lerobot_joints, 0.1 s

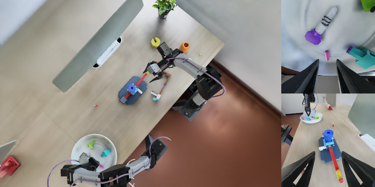R joints -11 100 64 -46 -65 -82, 342 -131 164, 23 88 -42, 97 -25 0, 63. L joints 46 124 94 -71 -10 43, 227 502 55, -27 -2 -96, 5 -100 1, 40. Camera 240 50 1176, 7 -7 -100, -75 -66 0
{"right_j1.pos": -11.2, "right_j2.pos": 100.4, "right_j3.pos": 64.0, "right_j4.pos": -46.2, "right_j5.pos": -64.8, "right_j6.pos": -81.7, "right_grip.pos": 71, "left_j1.pos": 46.1, "left_j2.pos": 124.2, "left_j3.pos": 93.6, "left_j4.pos": -71.2, "left_j5.pos": -10.5, "left_j6.pos": 42.7, "left_grip.pos": 45}

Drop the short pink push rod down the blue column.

{"right_j1.pos": -11.2, "right_j2.pos": 100.0, "right_j3.pos": 63.9, "right_j4.pos": -46.2, "right_j5.pos": -64.4, "right_j6.pos": -81.4, "right_grip.pos": 70, "left_j1.pos": 47.3, "left_j2.pos": 125.5, "left_j3.pos": 92.0, "left_j4.pos": -68.5, "left_j5.pos": -9.6, "left_j6.pos": 42.0, "left_grip.pos": 44}
